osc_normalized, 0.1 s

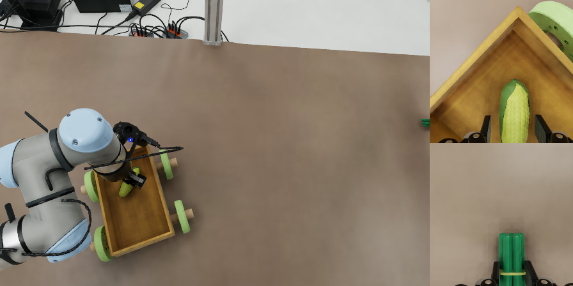R 701 -806 25, 1 -14 -99, -100 -5 0, 29. L 420 186 91, 0 0 -100, -39 -92 0, 50. Camera 227 -29 834, 39 -2 -92, 4 -100 4

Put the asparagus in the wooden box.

[-0.041, 0.107, 0.094, 0.000, 0.000, 0.000, 0.95, -0.016, 0.102, 0.098, 0.001, 0.004, -0.005, -1.00]
